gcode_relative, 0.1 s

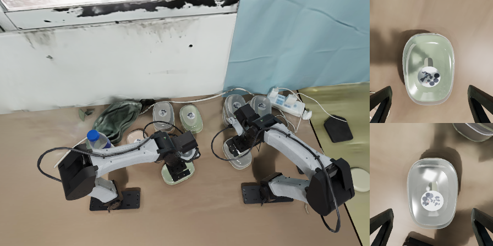R 188 -214 101, 13 8 -99, 45 -90 -2, 97. L 116 52 98, 5 -14 -99, -92 -39 1, 97. Camera -151 24 973, 46 -1 -89, -4 -100 -1

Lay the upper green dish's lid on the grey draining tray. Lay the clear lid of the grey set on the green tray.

T1 G91 G1 X0.1 Y0.0 Z-0.6 A0.0 B0.0 C0.0 S98.2
T2 G91 G1 X-0.4 Y0.7 Z-0.3 A0.0 B0.0 C0.0 S98.2
